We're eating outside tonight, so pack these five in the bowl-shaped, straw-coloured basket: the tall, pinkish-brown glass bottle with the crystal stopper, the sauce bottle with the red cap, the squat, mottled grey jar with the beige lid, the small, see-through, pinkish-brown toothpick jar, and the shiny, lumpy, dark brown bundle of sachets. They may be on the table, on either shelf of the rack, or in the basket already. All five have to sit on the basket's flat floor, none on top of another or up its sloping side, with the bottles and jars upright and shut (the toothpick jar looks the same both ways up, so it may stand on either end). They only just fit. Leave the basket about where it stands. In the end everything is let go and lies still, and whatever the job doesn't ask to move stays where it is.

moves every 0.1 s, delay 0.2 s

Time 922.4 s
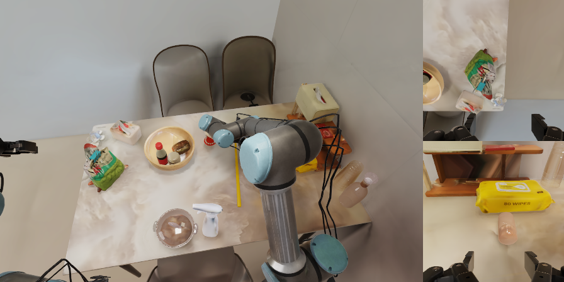C551 R561738433579561509511500401069 L358644353492585552401500484074

R514505493
R507502497
R503501498
hold
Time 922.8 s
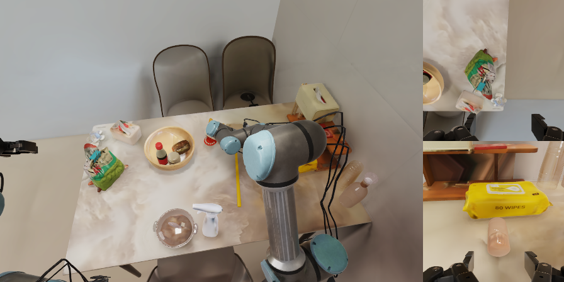C551 R567741430580559508510500400069 L358644353492585552401500484074

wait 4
R504503501
R509506502
R511507502
R515510501
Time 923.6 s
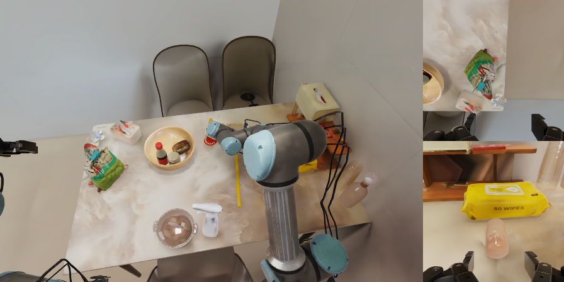C551 R568741430581559508509500400069 L358644353492585552401500484074

R517512501500499500500
R516511501
R517512501
R518513501
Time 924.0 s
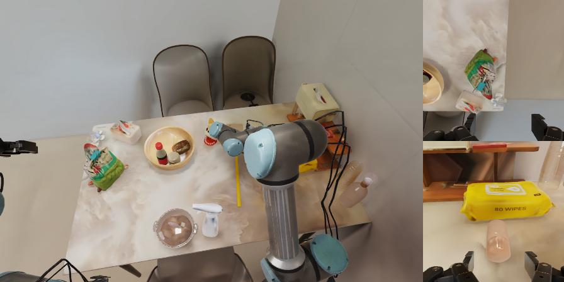C551 R571743431581559508510500400069 L358644353492585552401500484074

R519514501
R515512501
R515512501
R516513501
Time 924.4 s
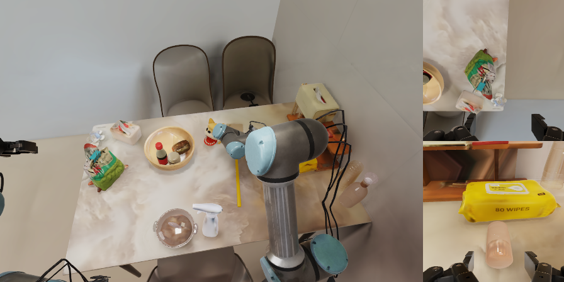C551 R575746431581559509510501401069 L358644353492585552401500484074

R518514501
R515512500
R513511500
R511510500
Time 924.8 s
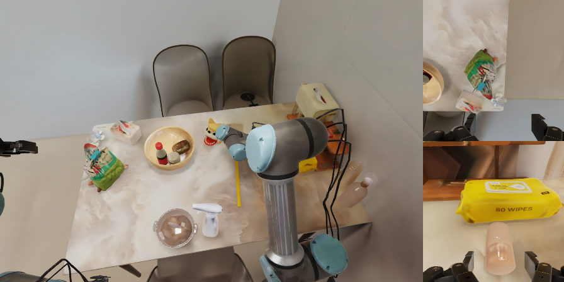C551 R579749432581559509510501401069 L358644353492585552401500484074

R509508500499500500460
R508507500499500500460
R506505500499500500460
R504504499
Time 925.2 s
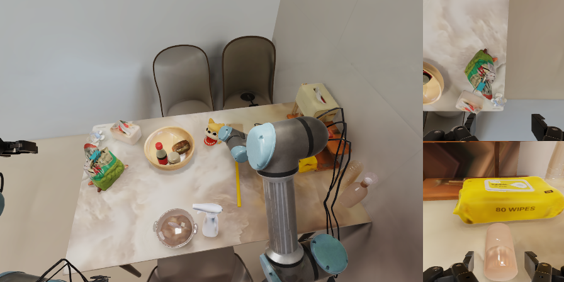C551 R581750432580559509510500401069 L358644353492585552401500484074

R503503499500500500460
R502503499500500500460
R501502499500500500460
R501502499499500500460
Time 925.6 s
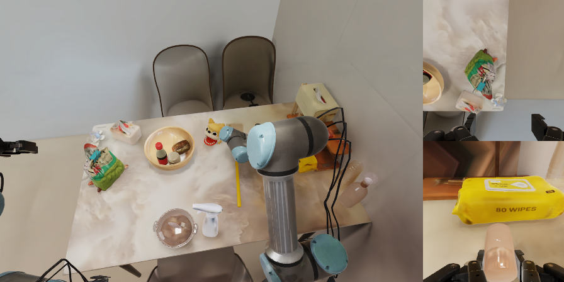C551 R582751432580559509510500401041 L358644353492585552401500484074

R501502499499500500460
R501502499
R501495499
R500487499
R492468500502503506490
R483449502505506512490
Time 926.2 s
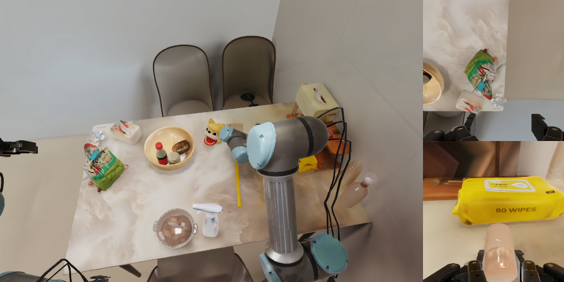C551 R583751432581559508510500401041 L358644353492585552401500484074

R469436505508509518490
R458429506510512523490
R448428507511513526490
R457445505509510520490
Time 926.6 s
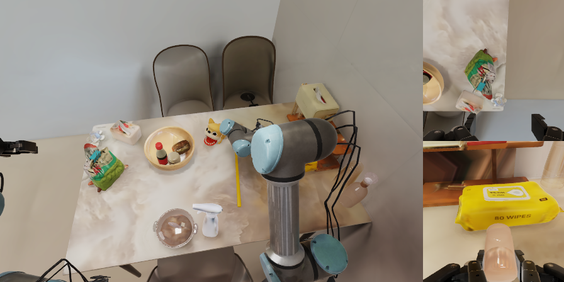C551 R578739432575566506505504400041 L358644353492585552401500484074

R452446505509511521490
R448447506510511522490
R440444507511512524490
R433441508511513526490
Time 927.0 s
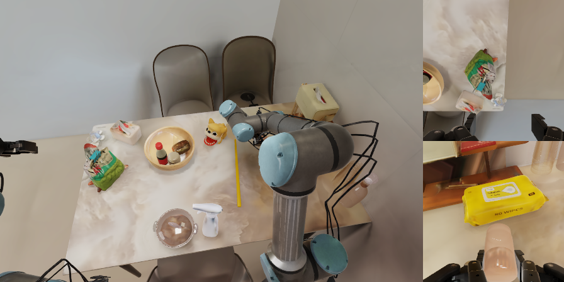C551 R567725433562579505494512401041 L358644353492585552401500484074

R446454507509510520490
R444454507509510521490
R440454508509511521490
R433451509510512524490
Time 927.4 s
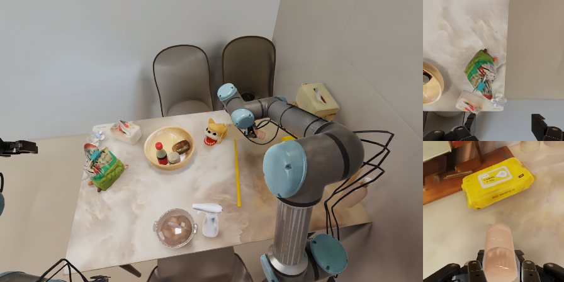C551 R553713435546589507481517403041 L358644353492585552401500484074

R427448510511513526490
R442459507509510520490
R440459507509511521490
R456470505506507515490
